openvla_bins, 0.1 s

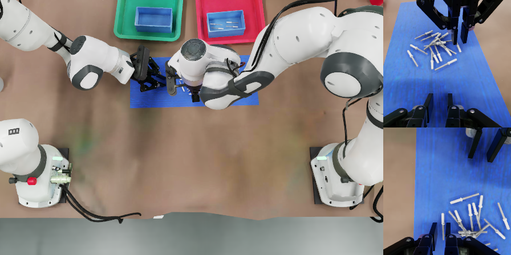R 10 -134 1292, 1 23 97, -11 -97 23, 16. L -112 -176 1316, 70 24 67, -11 97 -23, 24. Camera 1257, -1 -23 -97

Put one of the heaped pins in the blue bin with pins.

128 128 129 128 128 128 47 128 128 128 128 128 128 71
